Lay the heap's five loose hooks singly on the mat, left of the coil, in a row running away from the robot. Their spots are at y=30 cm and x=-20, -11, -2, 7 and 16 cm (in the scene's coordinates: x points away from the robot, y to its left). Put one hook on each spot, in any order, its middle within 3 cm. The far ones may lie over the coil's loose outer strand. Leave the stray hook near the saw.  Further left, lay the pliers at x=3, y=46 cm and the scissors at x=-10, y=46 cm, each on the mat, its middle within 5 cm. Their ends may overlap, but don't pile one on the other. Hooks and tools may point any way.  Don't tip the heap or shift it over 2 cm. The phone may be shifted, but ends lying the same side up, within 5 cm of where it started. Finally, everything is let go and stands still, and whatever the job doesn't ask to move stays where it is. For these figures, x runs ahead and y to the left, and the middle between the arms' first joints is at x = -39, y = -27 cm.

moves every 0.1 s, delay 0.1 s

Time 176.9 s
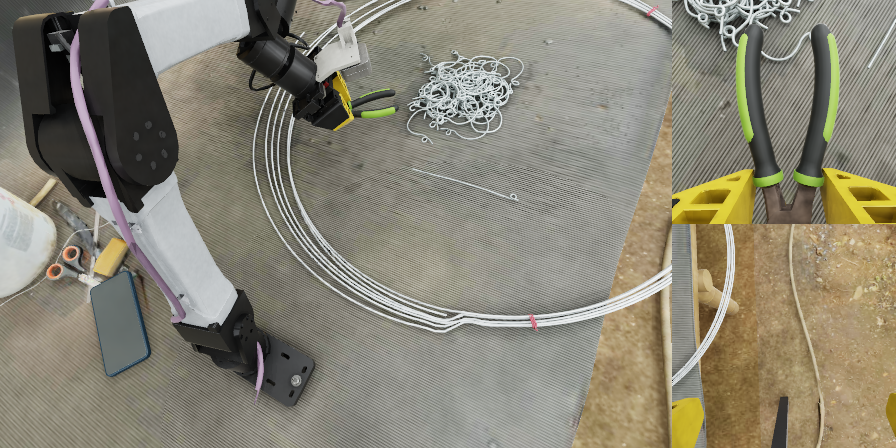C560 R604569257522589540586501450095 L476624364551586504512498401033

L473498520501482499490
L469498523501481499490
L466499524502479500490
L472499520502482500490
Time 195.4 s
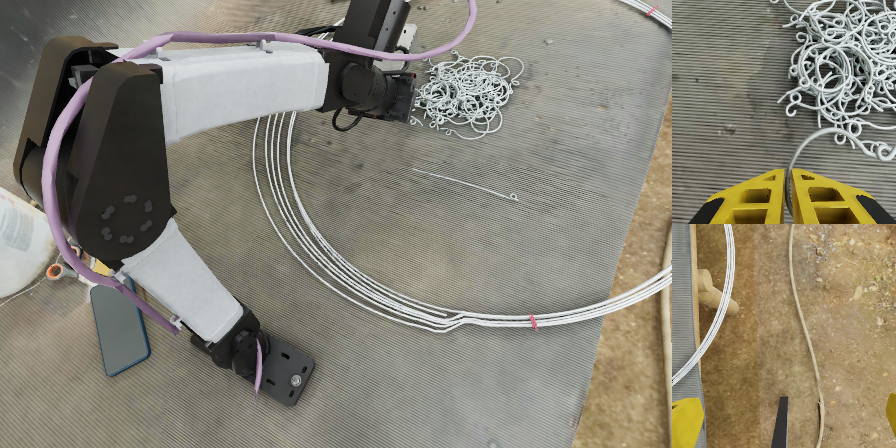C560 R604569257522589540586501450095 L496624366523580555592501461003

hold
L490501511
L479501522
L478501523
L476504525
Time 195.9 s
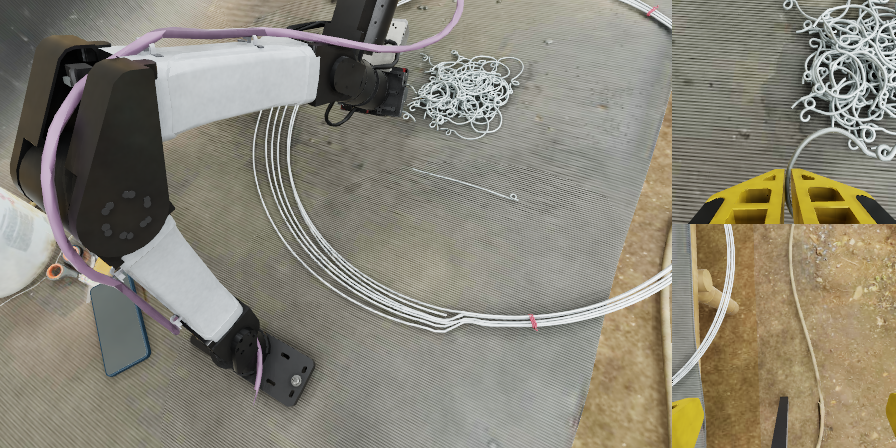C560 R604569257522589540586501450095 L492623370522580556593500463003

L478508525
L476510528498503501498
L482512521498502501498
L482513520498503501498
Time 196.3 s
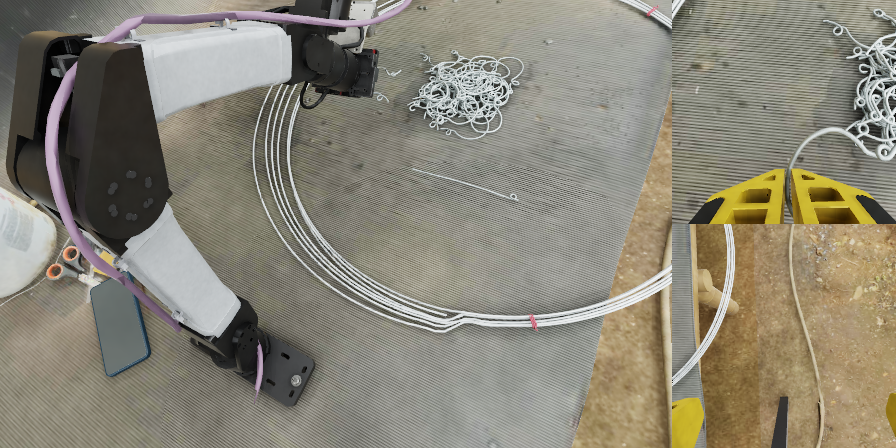C560 R604569257522589540586501450095 L482621379521579558594501465003

L482513522497504501498
L476512529497503500498
L480512522497502501498
L481514520497503501498
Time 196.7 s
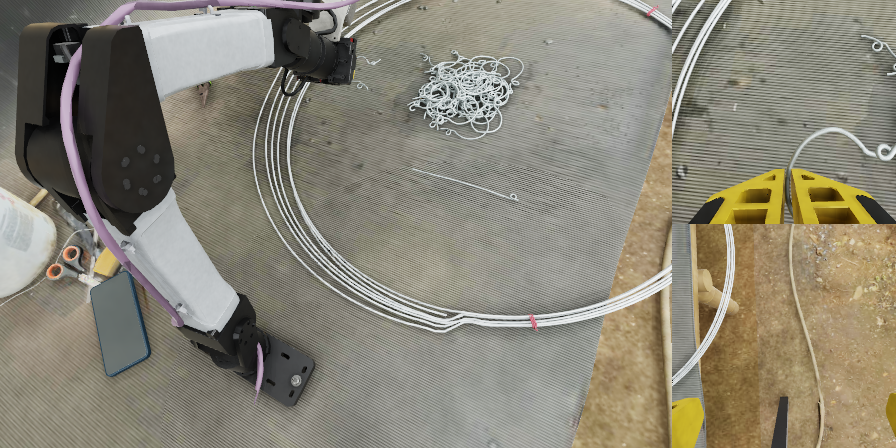C560 R604569257522589540586501450095 L474621388521578558594501465003

L483515520496504501498
L478515527496504500498
L480515520496503500498
L480515519496503500498
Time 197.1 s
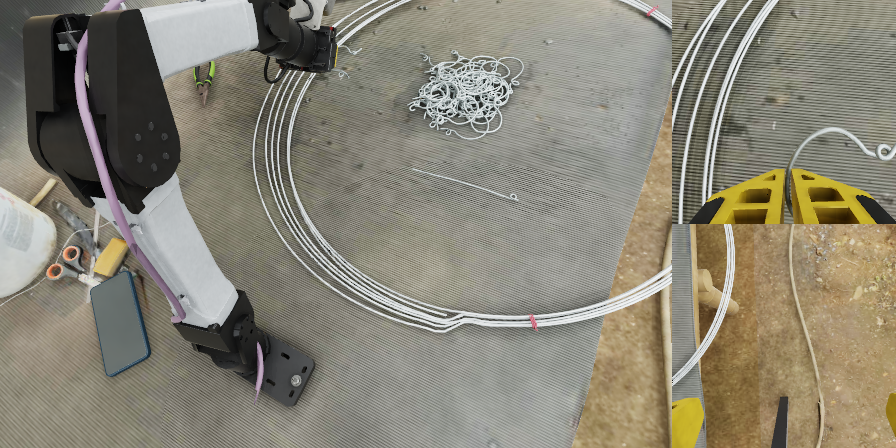C560 R604569257522589540586501450095 L466621396521578558593501464003

L482516519496504500498
L478516526496504500498
L481517519496503500498
L481518519496503500498
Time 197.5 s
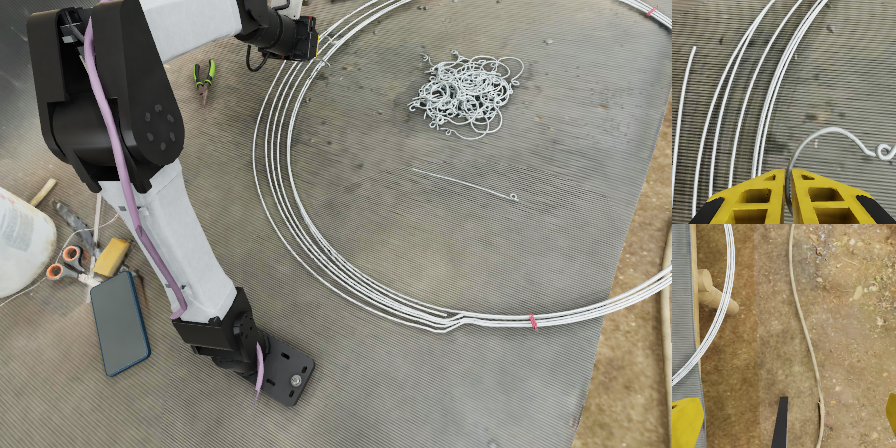C560 R604569257522589540586501450095 L457620406521578559593502464003

L482517519495503500498
L478517527496503500498
L482518519495502500498
L480520517495502499498
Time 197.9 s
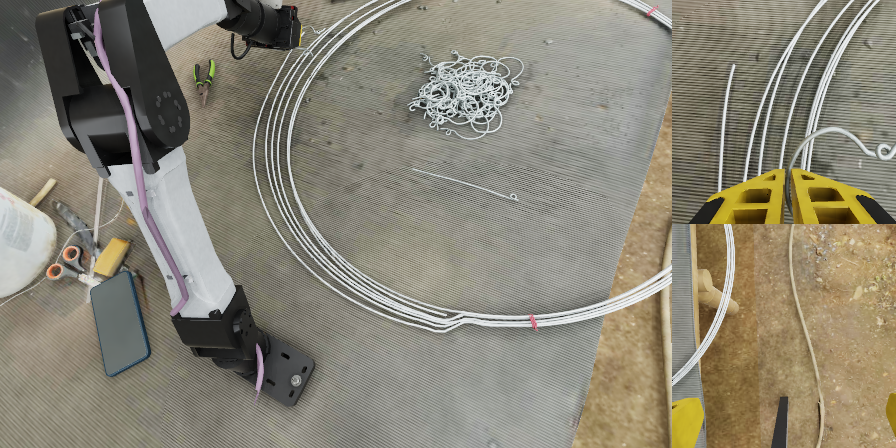C560 R604569257522589540586501450095 L450620413521578559593502464003

L481521518494503499498
L478521525495503499498
L482521518495503499498
L482529515494503499498
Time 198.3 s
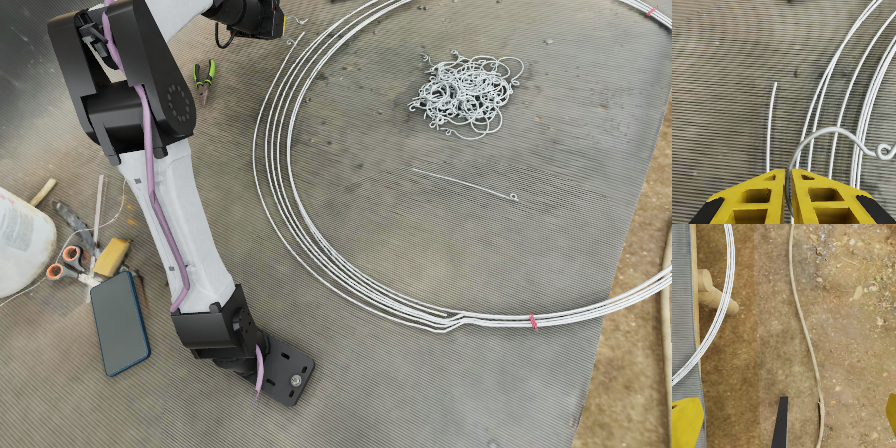C560 R604569257522589540586501450095 L442619422521577560593503464003

L483535515493503499498
L480538522494503498498
L485536513494502498498
L488545507493502498498
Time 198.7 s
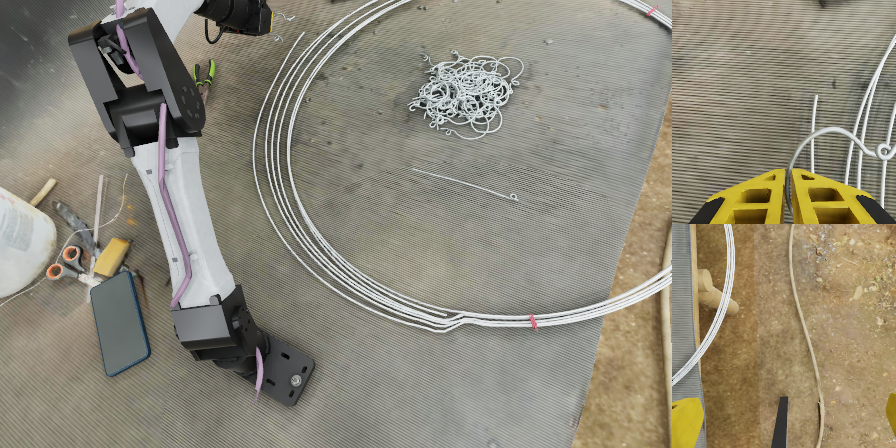C560 R604569257522589540586501450095 L434623430521577560593503463003

L494548503493503498498
L499545506495503498498
L501546502495503498498
L502543500496502498498
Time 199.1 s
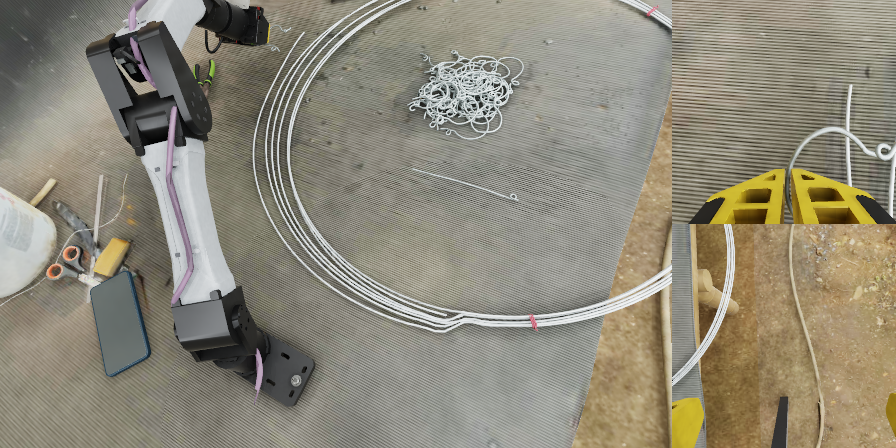C560 R604569257522589540586501450095 L431631432521579557593502463003

L502534500498501498498
L503534500
L503538498497501498498
L503536498497501498498
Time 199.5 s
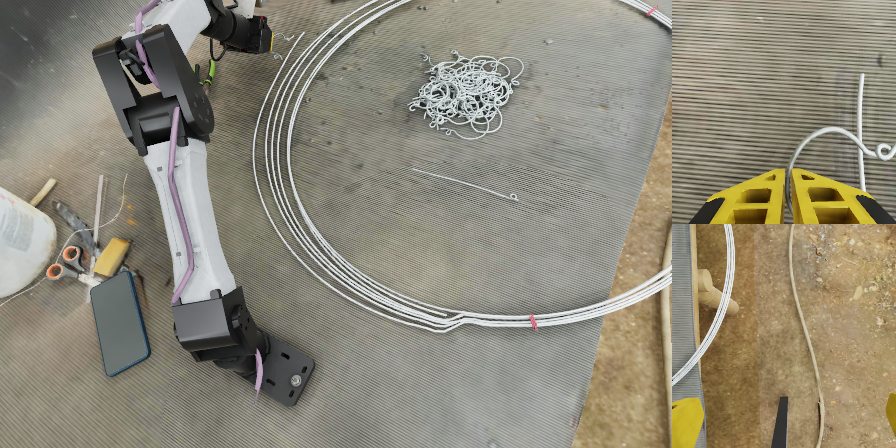C560 R604569257522589540586501450095 L431635433522579557593502462003

L503535499497501498498
L503535497496501498498
L503534496496501498498
L503532495496501498521
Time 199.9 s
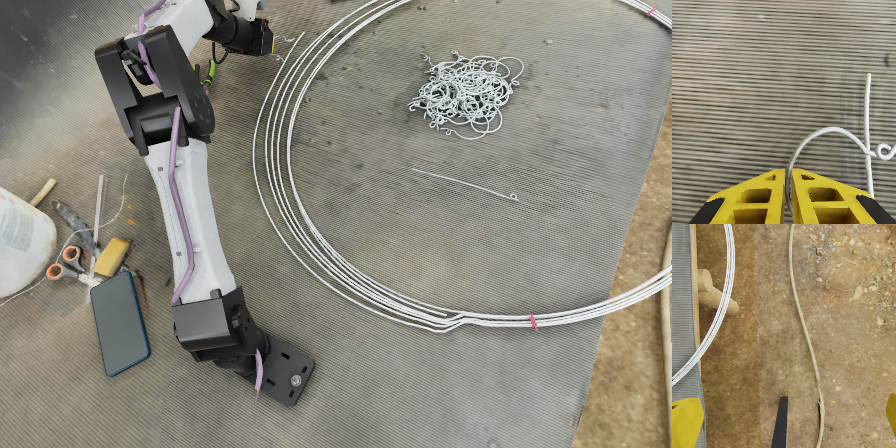C560 R604569257522589540586501450095 L430637433522579558593502462003

L503530495496501498521
L503528496496501498516
L503526496496501498500
L503526496496501498500
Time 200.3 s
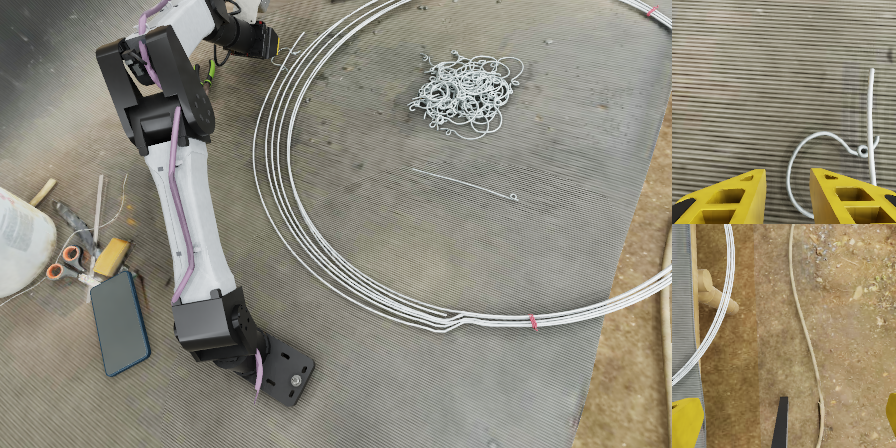C560 R604569257522589540586501450095 L430638433522579558593502462023

L503526496496501498500
L503521496496501498500
L503516496496501498500
L502515496496501498500
L502513497497501498500
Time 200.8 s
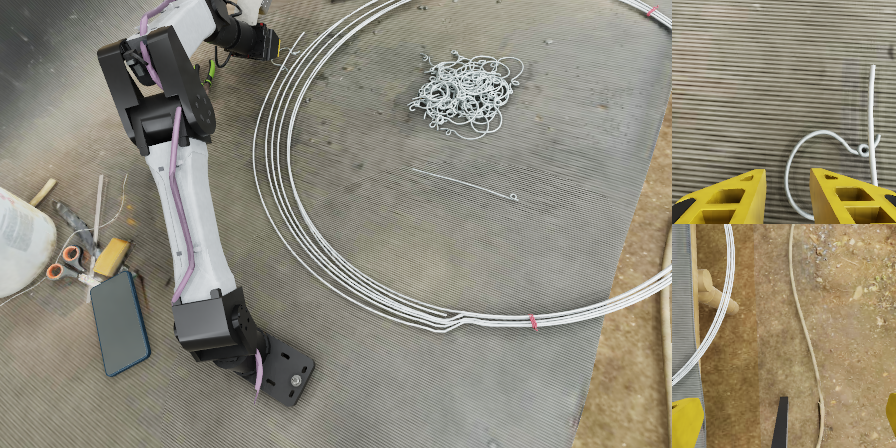C560 R604569257522589540586501450095 L431639433522579557593502462023

L502512497497501499500
L502512498497501499500
L502512498497501499500
L502512498
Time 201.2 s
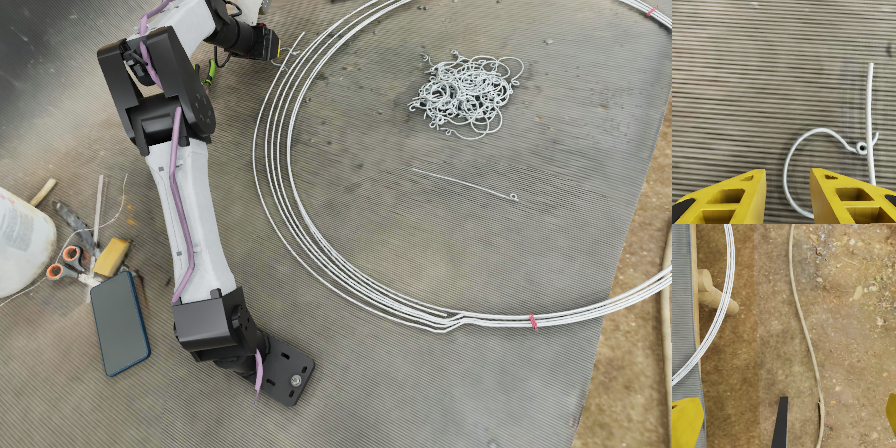C560 R604569257522589540586501450095 L431639433522579557592501462023

L502514497497500499500
L502514497497500499500
L502514497497500499500
L502514497497500499500
L502514497497500499500
L502514497497500499500
L502514497497500499500
L502512497
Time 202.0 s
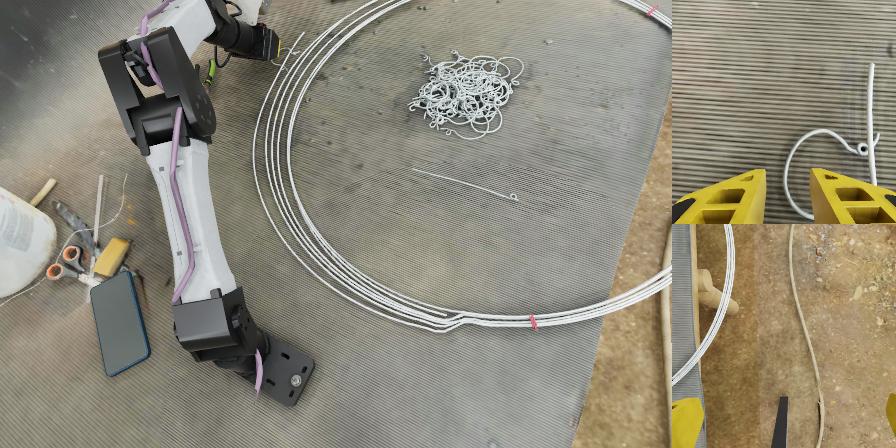C560 R604569257522589540586501450095 L431640433523579556592501462023

L502507498
L501502499
hold
hold
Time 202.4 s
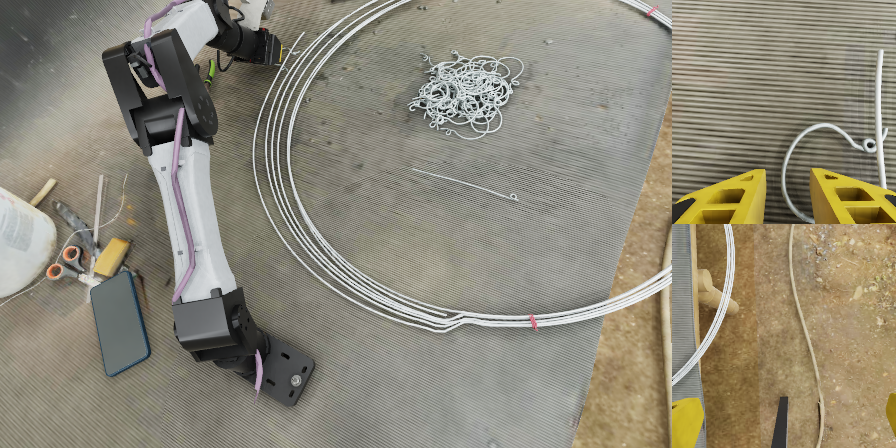C560 R604569257522589540586501450095 L431642432523580555592500462023

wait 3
L501485499
L501469499
L507452496500503500500
L512441492501505501500
L524455479500512502500
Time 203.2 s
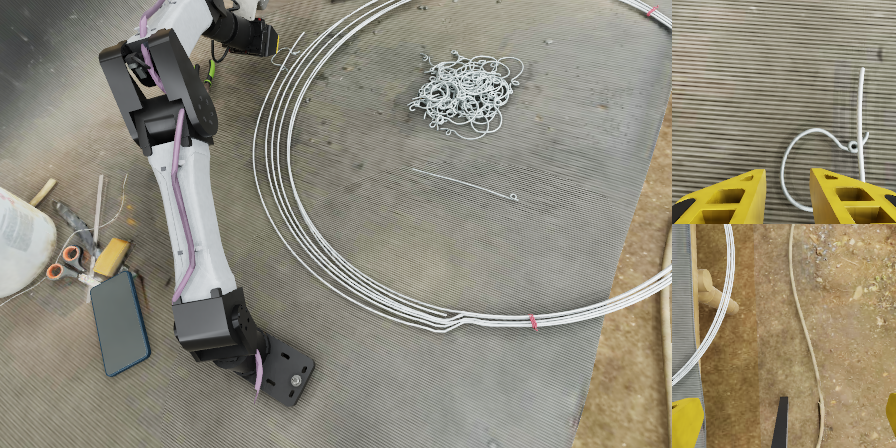C560 R604569257522589540586501450095 L431635432523580555592499461023

L533466470499518503500
L531470473501517503500
L537470476503520503500
L538474475504521504500
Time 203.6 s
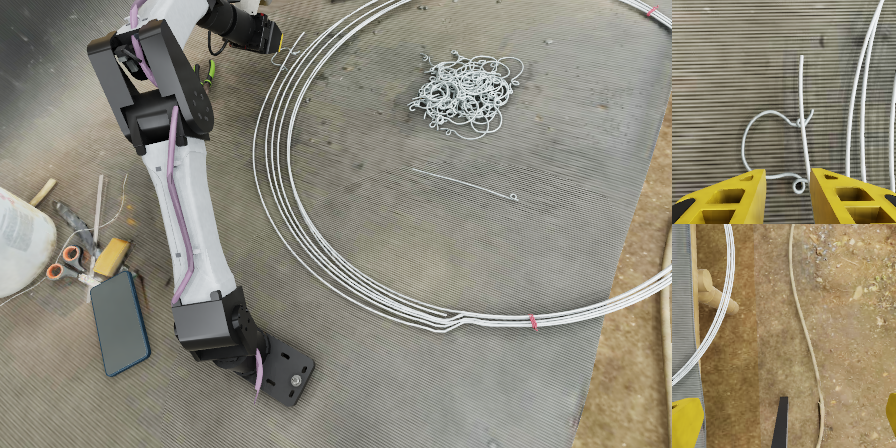C560 R604569257522589540586501450095 L437631425529583548587498451023

L533477475503519504500
L536477473504520504500
L537475473505521503500
L533475475505520503500
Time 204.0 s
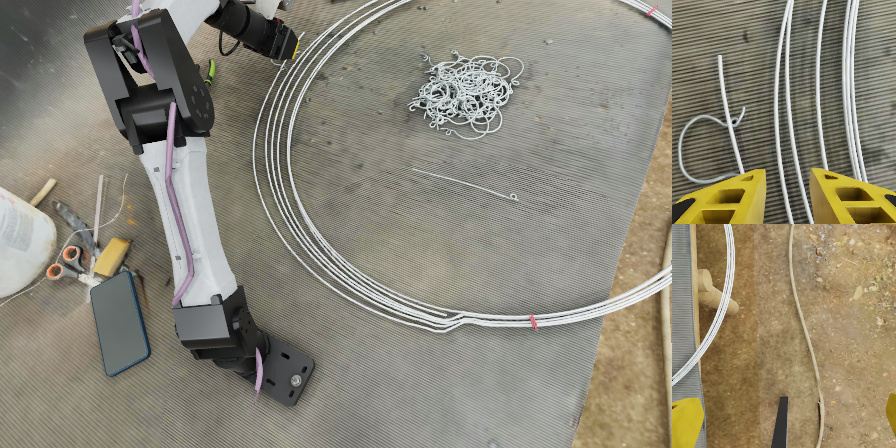C560 R604569257522589540586501450095 L447631418534585540577499436023

L535475475505521503500
L537476473505522503500
L533479473503520503500
L536479471503520503500
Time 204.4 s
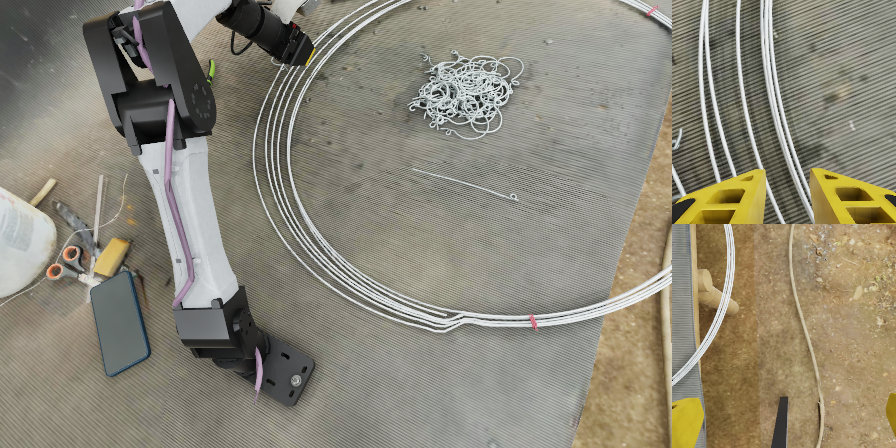C560 R604569257522589540586501450095 L458630409540586533562501421023

L537479469503521503500
L532480470503519502500
L534479469503520502500
L535479468503521502500
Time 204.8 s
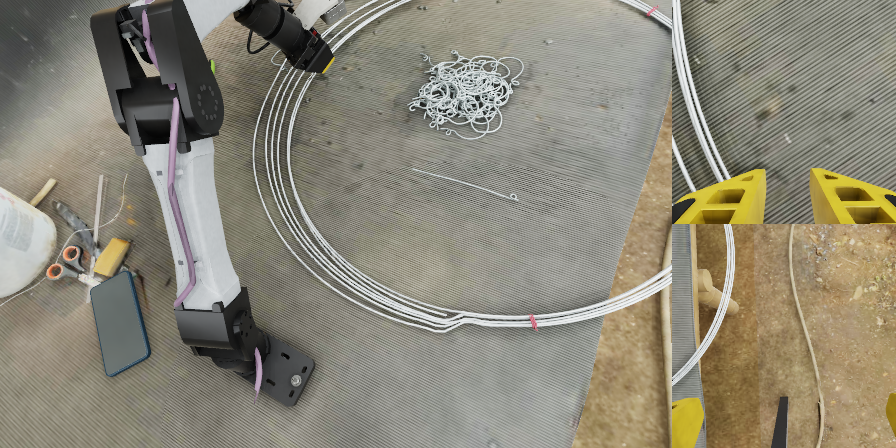C560 R604569257522589540586501450095 L467630403542587526548502412023

L530481471502519502500
L533481468502521502500
L534482466502521502500
L530481468502519502500
